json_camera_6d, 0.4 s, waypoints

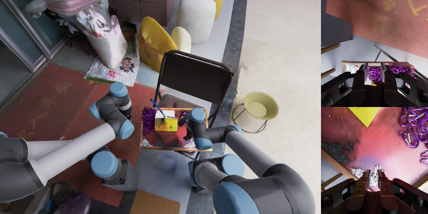R 188 188 1050, 3 53 85, 74 -59 34, 15. L -186 66 1004, 2 52 86, 1 -86 52, 26. Camera 1062, -2 -52 -86
{"right": {"position": [0.188, 0.188, 1.050], "rotation": [-0.675, -0.614, 0.410, 0.737, -0.586, 0.335], "gripper": 0.015}, "left": {"position": [-0.186, 0.066, 1.004], "rotation": [-1.000, 0.005, 0.021, 0.007, -0.857, 0.515], "gripper": 0.026}}

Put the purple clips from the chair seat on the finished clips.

{"right": {"position": [0.181, 0.131, 1.078], "rotation": [-0.916, -0.289, 0.279, 0.392, -0.794, 0.464], "gripper": 0.021}, "left": {"position": [-0.187, 0.066, 1.004], "rotation": [-1.000, 0.005, 0.021, 0.006, -0.857, 0.515], "gripper": 0.026}}
